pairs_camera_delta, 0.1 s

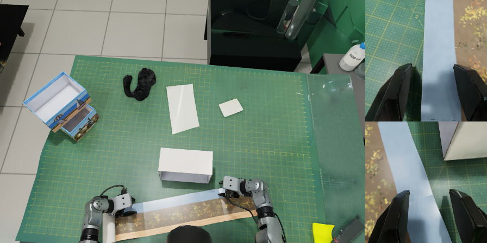R 158 276 1123, -71 21 67, 16 -88 44, 39. L -195 338 1091, 68 22 70, 18 87 -45, 43. Camera 1151, 2 -44 -90

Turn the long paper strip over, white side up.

R: position x=-1 y=+4 z=+6 rotation rx=-0.4 ry=+0.7 rz=-0.3 grip=+1 | L: position x=+1 y=-4 z=+5 rotation rx=+1.1 ry=-0.5 rz=+0.4 grip=-1
